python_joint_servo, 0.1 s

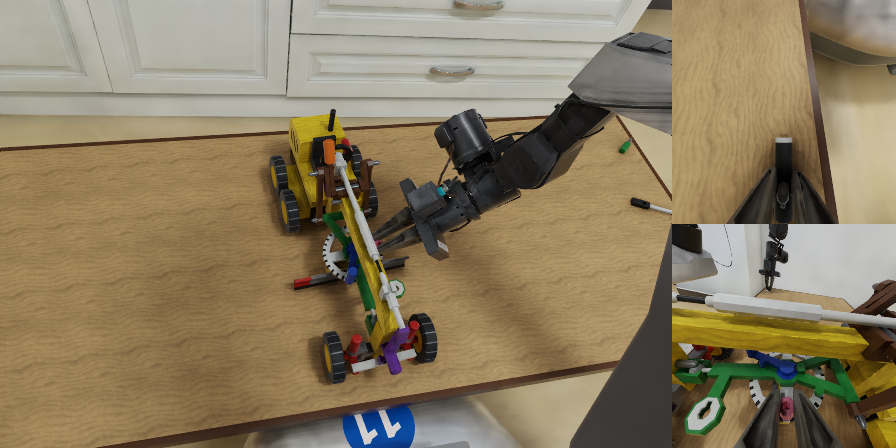R joints 27 129 -66 -14 37 -70, 337 -28 374, -2 78 -63, 98 13 12, 13. L joints 52 133 -56 12 -26 146, 183 535 309, 0 -25 -97, -100 5 -1, 15. Camera -39 181 992, 54 -20 -81, -19 -97 12
right.servo_j([0.468, 2.253, -1.157, -0.249, 0.639, -1.218])
right.gripper.move(0.013)
left.servo_j([0.899, 2.326, -0.981, 0.203, -0.452, 2.547])
left.gripper.move(0.015)

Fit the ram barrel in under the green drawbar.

right.servo_j([0.468, 2.253, -1.152, -0.258, 0.639, -1.219])
right.gripper.move(0.028)
left.servo_j([0.894, 2.254, -0.976, 0.280, -0.472, 2.504])
left.gripper.move(0.000)
